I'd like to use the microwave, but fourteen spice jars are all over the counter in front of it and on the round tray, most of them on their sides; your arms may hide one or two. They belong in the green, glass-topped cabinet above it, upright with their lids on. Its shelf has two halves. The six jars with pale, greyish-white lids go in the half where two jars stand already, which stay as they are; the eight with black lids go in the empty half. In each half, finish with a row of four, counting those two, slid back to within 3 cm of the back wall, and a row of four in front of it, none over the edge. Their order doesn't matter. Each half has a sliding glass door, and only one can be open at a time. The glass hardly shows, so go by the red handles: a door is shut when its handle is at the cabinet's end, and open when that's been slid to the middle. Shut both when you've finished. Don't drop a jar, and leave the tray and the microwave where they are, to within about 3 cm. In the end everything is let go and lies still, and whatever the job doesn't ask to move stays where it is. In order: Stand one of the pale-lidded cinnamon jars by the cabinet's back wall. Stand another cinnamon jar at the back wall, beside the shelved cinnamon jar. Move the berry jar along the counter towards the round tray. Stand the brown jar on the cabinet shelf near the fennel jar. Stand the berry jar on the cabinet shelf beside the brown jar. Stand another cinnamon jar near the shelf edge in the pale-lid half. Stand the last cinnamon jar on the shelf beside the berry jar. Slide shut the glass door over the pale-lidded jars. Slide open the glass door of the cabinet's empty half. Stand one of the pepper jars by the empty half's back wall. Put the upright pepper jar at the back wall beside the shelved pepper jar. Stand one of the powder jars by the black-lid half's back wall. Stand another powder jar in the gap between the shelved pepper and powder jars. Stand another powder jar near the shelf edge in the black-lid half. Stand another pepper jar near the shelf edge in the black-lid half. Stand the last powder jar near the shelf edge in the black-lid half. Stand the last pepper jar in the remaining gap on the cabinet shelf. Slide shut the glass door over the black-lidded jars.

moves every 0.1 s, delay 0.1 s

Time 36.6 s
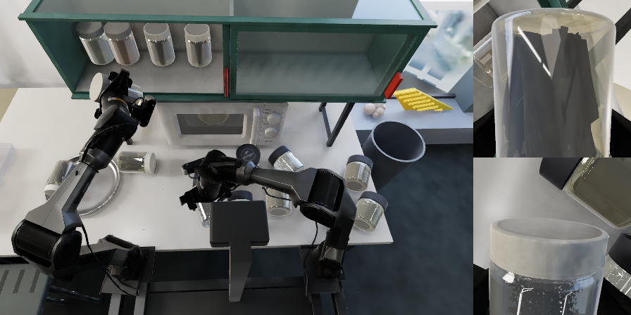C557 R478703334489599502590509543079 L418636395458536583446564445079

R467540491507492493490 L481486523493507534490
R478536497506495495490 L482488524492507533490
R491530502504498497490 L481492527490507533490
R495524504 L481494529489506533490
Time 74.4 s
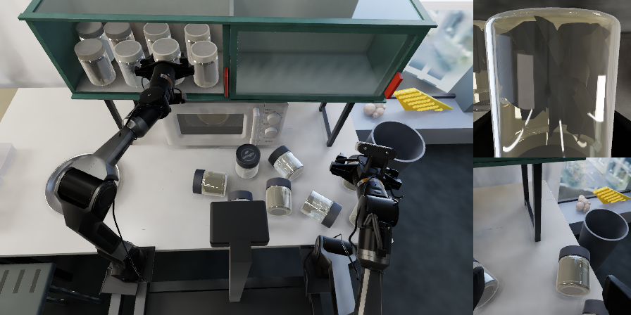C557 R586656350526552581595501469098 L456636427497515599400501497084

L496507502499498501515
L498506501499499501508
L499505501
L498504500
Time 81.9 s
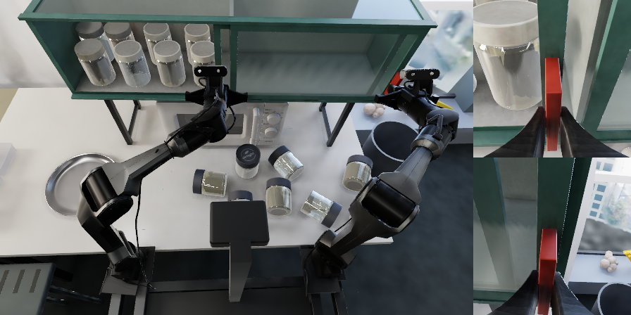C557 R617641404500538593600500500010 L487641402502537593600500498011

R468499501 L425502503499497501500
R455500502 L422502503499497501500
R442499502 L420502503499497501500
R434499502 L420502503499497501500
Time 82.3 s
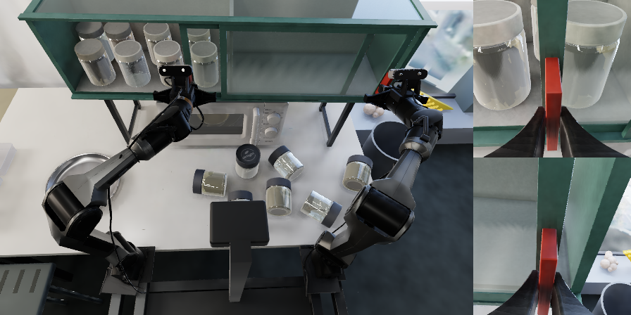C557 R606641404501537593600500499010 L464641402502537593600500498011

R430499502 L420502503500497501500
R429498502 L421501503500497501500
R436498502501498501500 L429501503500497502500
R445498502 L437501503
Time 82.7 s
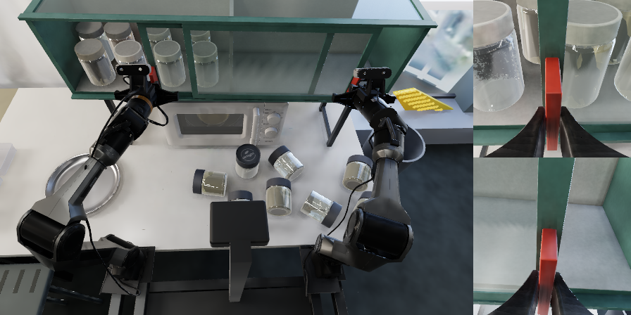C557 R582641404500538592600500500010 L439641401500538593600500500010

R455498501 L447501502
R458499501 L453501502
R459499501501499500500 L456502502
R459499501 L457502502
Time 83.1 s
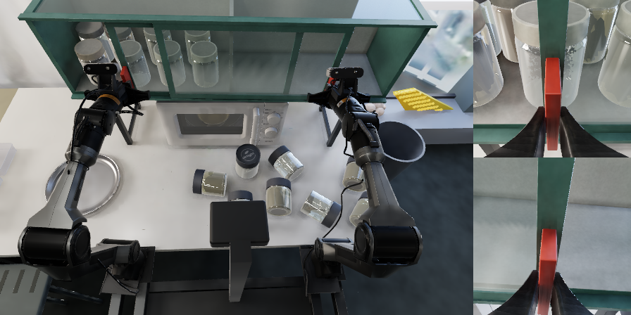C557 R568641404500538592600501500010 L422641401499538592600501501010

R454500501 L453502502
R447500501500500500500 L449502502500500501500
R439499501 L443502502
R434499501500500500500 L439502502
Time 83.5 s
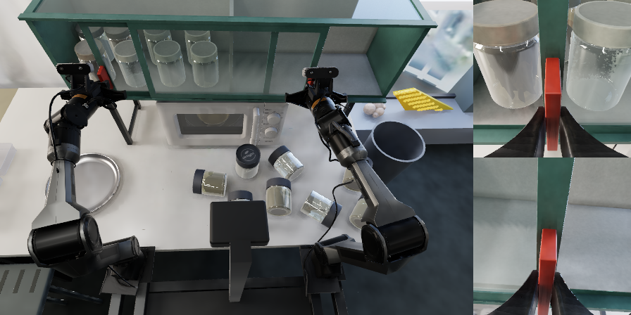C557 R551641404499538593600501501010 L406640401499538593600501501010

R431499501 L443501502
R430499501 L448501502
R431498501501501501500 L459501502
R432498501 L467501502
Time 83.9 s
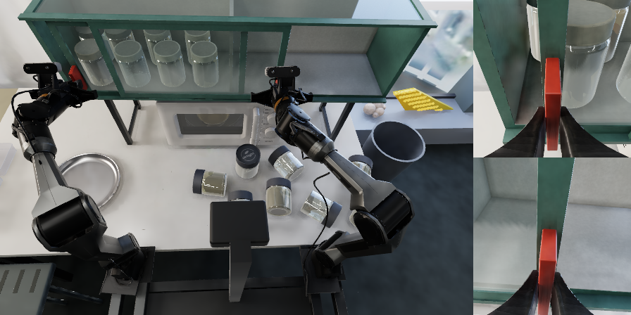C557 R527641403499538592600501501010 L388640401499538593600501501010

R440498500 L478501502
R448497500 L485501502
R460498500 L492501502
R468498500 L496501502
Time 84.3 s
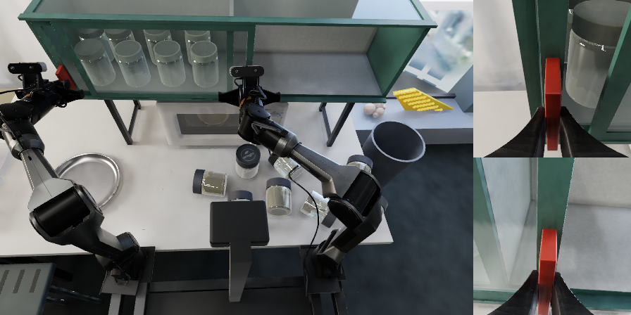C557 R508641403499538592600501501010 L382640401499538593600501501010

R479498500 L498501502500501500540
R486498500 L498501502500501500540
R493498500 L500500501500501500540
R497498500 L503497500501501500540
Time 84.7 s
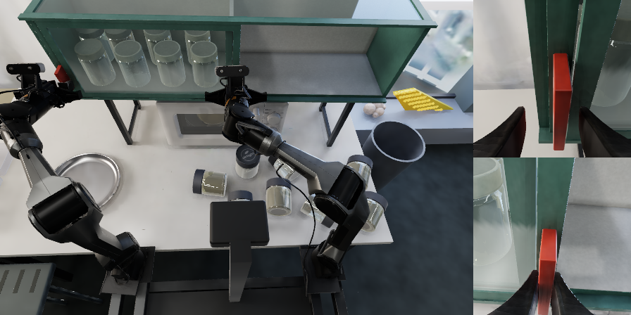C557 R502641403499538592600501501010 L380642402498539592600501501056

R498498499501500499540 L504496500501501499540
R498498499501500499540 L504497499500501499527
R501499500501501499540 L503498499500500500511
R506500502500502499540 L503499499
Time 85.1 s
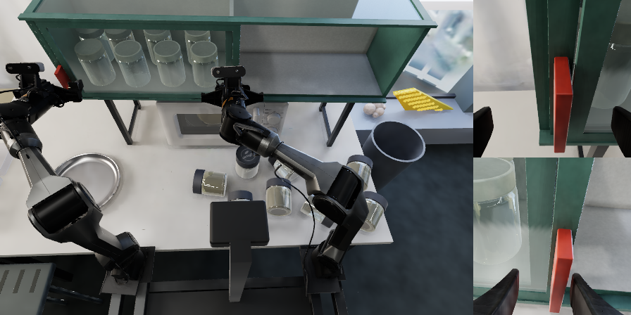C557 R499641402496538593600501504055 L380641402499538593600501501098

R508500503500503499540 L502500499
R507500503500502499526 L502500499
R507500502500502499510
R506500502
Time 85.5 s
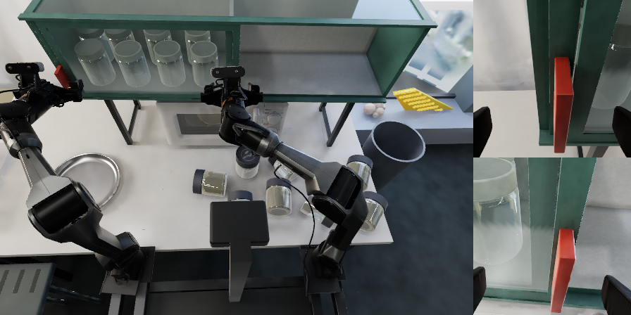C557 R500641402497537593600501503097 L380641402498538593600501501098

R504501501
R502501500
hold
hold
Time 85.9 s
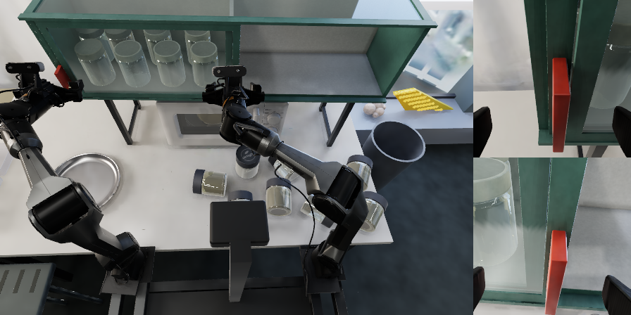C557 R501641403498537593600501502097 L381641402498538593600501501098

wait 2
R500496488 L499497488
R499491476 L498492477
R499487464499499501500 L500488465
R498484456 L501486458499500500500
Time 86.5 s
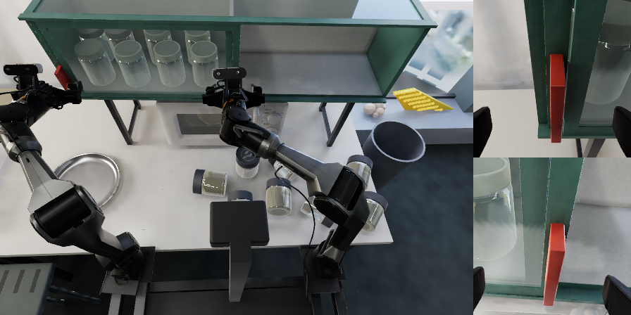C557 R501640398499538592600499501097 L381639396498538593600501502098

R500499454492495504500 L506496453494495499500
R500515455485492505500 L510506449490491498500
R500537454476490505500 L512520443487483496500
R501553452470490503500 L514530439485479496500
